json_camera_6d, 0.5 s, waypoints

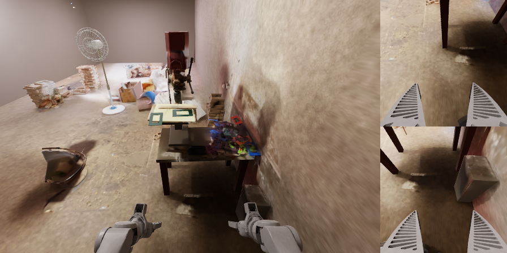R 267 499 787, 3 46 89, 100 -1 -3, 119. L -216 500 786, -1 45 89, 100 1 0, 119. Base. Camera 511, 0 -84 -54
{"right": {"position": [0.267, 0.499, 0.787], "rotation": [0.009, -0.890, 0.457, 1.000, -0.005, -0.030], "gripper": 0.119}, "left": {"position": [-0.216, 0.500, 0.786], "rotation": [0.012, -0.893, 0.450, 1.000, 0.014, 0.002], "gripper": 0.119}, "base": [0.000, 0.000, 0.000]}

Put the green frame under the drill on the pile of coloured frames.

{"right": {"position": [0.267, 0.499, 0.787], "rotation": [0.009, -0.890, 0.457, 1.000, -0.005, -0.030], "gripper": 0.119}, "left": {"position": [-0.216, 0.500, 0.786], "rotation": [0.012, -0.893, 0.450, 1.000, 0.014, 0.002], "gripper": 0.119}, "base": [0.014, 0.000, 0.001]}
